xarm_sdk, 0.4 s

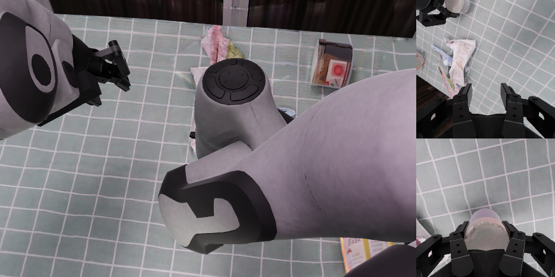R 422 -25 53, 1 0 -100, -99 16 -1, 48. L 500 163 195, 26 -30 -92, -40 83 -39, 42. Camera 86 -44 890, 45 6 -89, 13 -99 0
right.set_servo_cartesian([421.7, -24.9, 52.8, -179.7, 0.3, -99.5])
right.set_gripper_position(478)
left.set_servo_cartesian([500.1, 162.7, 194.6, -157.1, 5.5, -152.0])
left.set_gripper_position(417)

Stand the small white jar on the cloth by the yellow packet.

right.set_servo_cartesian([368.0, -112.8, 74.8, -180.0, 0.0, -98.6])
right.set_gripper_position(256)
left.set_servo_cartesian([501.4, 128.0, 164.6, -153.3, -8.3, -133.7])
left.set_gripper_position(0)
